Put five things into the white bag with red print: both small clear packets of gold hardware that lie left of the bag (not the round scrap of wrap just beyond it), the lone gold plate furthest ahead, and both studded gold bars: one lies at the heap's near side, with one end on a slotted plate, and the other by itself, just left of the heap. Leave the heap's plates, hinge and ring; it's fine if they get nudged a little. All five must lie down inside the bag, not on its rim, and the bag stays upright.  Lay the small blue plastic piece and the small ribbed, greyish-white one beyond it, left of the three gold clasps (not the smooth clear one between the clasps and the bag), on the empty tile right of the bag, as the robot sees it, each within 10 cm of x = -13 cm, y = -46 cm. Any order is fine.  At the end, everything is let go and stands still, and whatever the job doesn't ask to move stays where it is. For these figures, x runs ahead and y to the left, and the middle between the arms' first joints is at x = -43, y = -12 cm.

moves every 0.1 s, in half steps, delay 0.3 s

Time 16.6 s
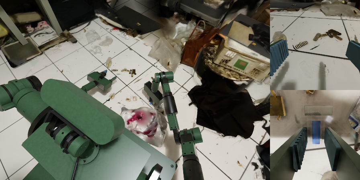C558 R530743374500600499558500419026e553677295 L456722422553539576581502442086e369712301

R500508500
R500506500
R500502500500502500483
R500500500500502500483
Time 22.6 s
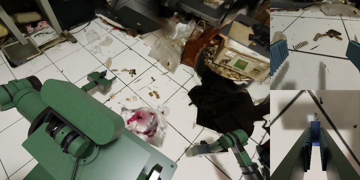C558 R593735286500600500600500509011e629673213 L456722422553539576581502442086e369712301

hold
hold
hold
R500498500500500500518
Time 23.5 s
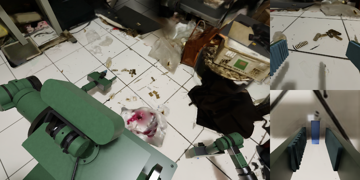C558 R593743286500600499600500509028e627677211 L456722422553539576581502442086e369712301

R500472500500500500505
R500472500500500500505
R500472500
R501484502
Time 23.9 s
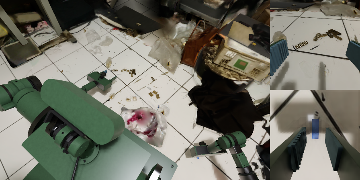C558 R593738286500600499600501509030e626678212 L456722422553539576581502442086e369712301

R501496502
hold
hold
R499500508e499502506
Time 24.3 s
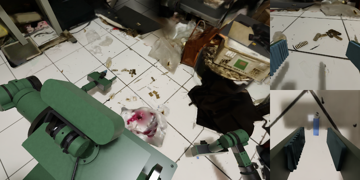C558 R592734286499600499600501509033e627677213 L456722422553539576581502442086e369712301

R494500532504496502500e496506521
R485502566510492507500e492512539
R477502598513488510500e485516559
R469500624515486513500e478520580
R459498647519484515500e470520593
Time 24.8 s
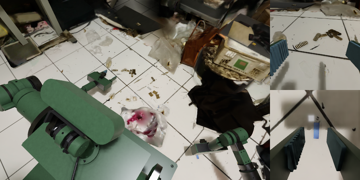C558 R592734290498600501599502511033e626678217 L456722422553539576581502442086e369712301

R449496662521480517500e461518605
R438492673522478516500e452514615
R427488678524478515500e444508621
R419484677525478513500e434502621
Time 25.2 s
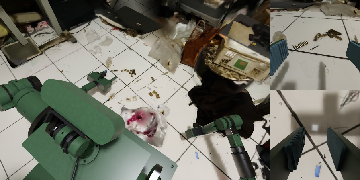C558 R585734318487598512597510523033e621682233 L456722422553539576581502442086e369712301

R408482673524476512500e425498620
R401482663523476510500e416490617
R395482650523476507500e412484609
R392484635521478504500e411480598
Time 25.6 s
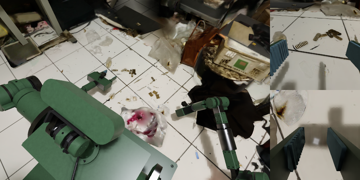C558 R570732355474593526590514541033e608683257 L456722422553539576581502442086e369712301

R391488618520480503500e409476589
R395490600516480501500e411476575
R402492579514482499500e417474563
R413492564512484499500e429476549
